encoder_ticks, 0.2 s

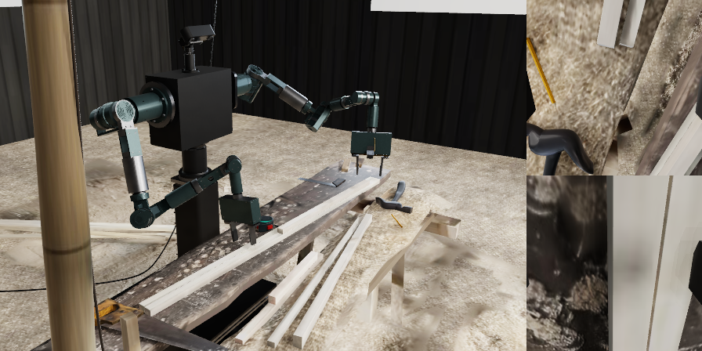R joints -71 81 51 -110 13 112 -42, 367 -168 36, 17 -2 -99, 98 -9 17, 78. L joints -147 -74 135 -72 -54 96 30, 631 298 203, 9 -21 -97, -93 -37 -1, 79. Camera 1331 -1483 870, -52 78 -34, 83 56 0
1241,2969,2631,795,2195,3326,1567,78,380,1203,3588,1227,1437,3139,2393,79

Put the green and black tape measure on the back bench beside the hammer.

1238,2965,2633,791,2192,3327,1569,78,381,1205,3587,1230,1437,3139,2393,80
